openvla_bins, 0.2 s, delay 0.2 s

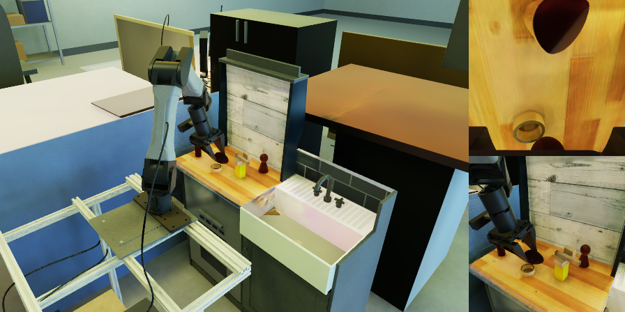R -56 -1 1284, 26 82 52, 72 -52 47, 37. Camera 690, 0 -87 -49

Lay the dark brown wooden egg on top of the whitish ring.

128 129 127 128 127 127 108
